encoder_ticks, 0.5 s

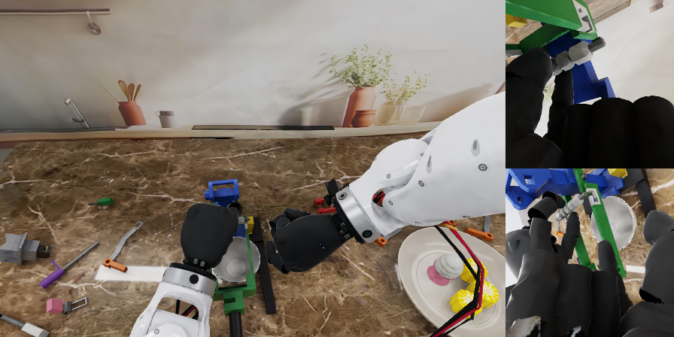R joints 25 -77 -78 -92 -67 25 -48, 431 -69 158, 37 7 -93, 32 -94 6, 40, tips -3 -122 203, 10 -170 195, -25 -133 94, -8 -135 88, 8 -125 80. L joints 83 -66 -40 -93 90 38 7, 481 35 130, 57 -43 -70, 81 12 58, 11, tips 0 139 195, 6 153 184, -23 131 94, -13 128 84, 4 124 76. Camera 160 -10 625, 69 0 -73, 0 -100 0
2336,1168,1163,1001,1283,2328,1507,40,-3,-122,203,10,-170,195,-25,-133,94,-8,-135,88,8,-125,80,2987,1296,1594,986,3072,2484,2129,11,0,139,195,6,153,184,-23,131,94,-13,128,84,4,124,76

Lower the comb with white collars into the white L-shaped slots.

2151,1249,1258,1213,1395,2309,1276,42,-2,-122,203,11,-169,194,-25,-133,94,-8,-135,88,8,-125,80,2994,1290,1584,985,3081,2475,2128,0,0,139,195,6,153,184,-23,131,94,-13,128,84,4,124,76
